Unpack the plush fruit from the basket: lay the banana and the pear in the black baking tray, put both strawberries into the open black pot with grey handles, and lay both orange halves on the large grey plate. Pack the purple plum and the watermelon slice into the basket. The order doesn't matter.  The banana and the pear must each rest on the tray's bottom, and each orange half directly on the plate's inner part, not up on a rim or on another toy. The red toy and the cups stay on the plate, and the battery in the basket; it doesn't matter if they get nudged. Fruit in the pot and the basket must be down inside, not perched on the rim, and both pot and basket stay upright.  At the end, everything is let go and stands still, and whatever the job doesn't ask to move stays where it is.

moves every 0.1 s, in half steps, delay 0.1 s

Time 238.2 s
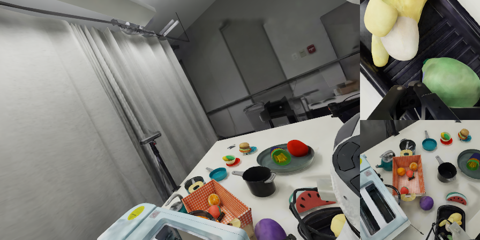C503 R557612303522594527574501433056e609454288

R503498499501500498520
R503498499501500498520
R502498501501500498513
hold
hold
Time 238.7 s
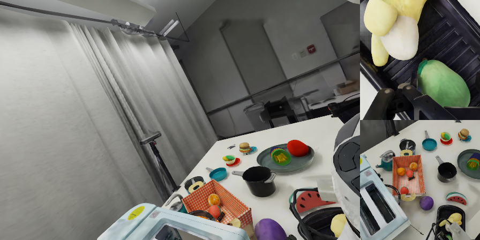C503 R557612303523594527575501433076e609454288

hold
hold
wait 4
R501486494
R501474489
R493448483499502502500
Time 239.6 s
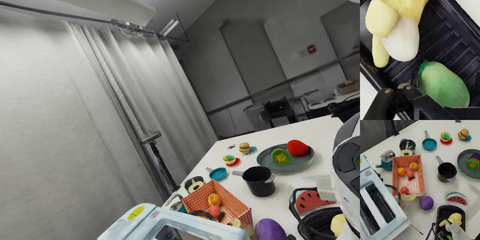C503 R557611303523593528574501433076e610453287

R487426477496500503500
R476412489494502506500
R466408504493502508500
R459420530492502507500
R453434545490504506500
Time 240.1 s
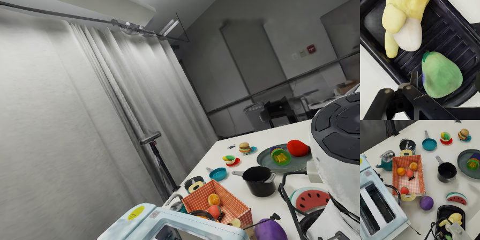C503 R552598301521594526572503431076e619450283

R451452562490504506500
R447466573488506505500
R447476581488506505512
R446482582488506505512
R444490581488506505509
